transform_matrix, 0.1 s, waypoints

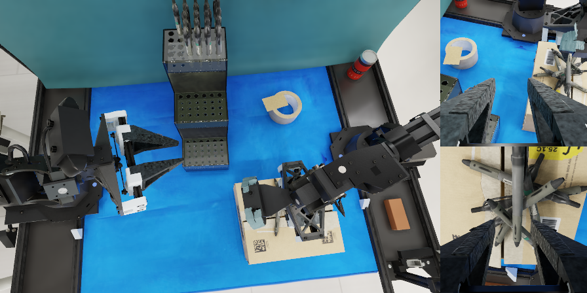R -137 -141 218, -11 2 -99, 99 3 -11, 30. L -34 82 400, 18 -92 -34, -97 -22 6, 26. Camera -146 18 779, 29 -3 -96, -11 -99 0
right matrix: -0.029 0.993 -0.113 -0.137 0.999 0.031 0.022 -0.141 0.025 -0.112 -0.993 0.218; gripper: 0.030
left matrix: 0.126 -0.975 0.184 -0.034 -0.317 -0.215 -0.924 0.082 0.940 0.058 -0.337 0.400; gripper: 0.026

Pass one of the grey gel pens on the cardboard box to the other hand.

right matrix: -0.036 0.991 -0.127 -0.135 0.999 0.036 0.002 -0.154 0.007 -0.127 -0.992 0.205; gripper: 0.031
left matrix: 0.126 -0.975 0.184 -0.034 -0.316 -0.215 -0.924 0.081 0.940 0.058 -0.336 0.400; gripper: 0.027
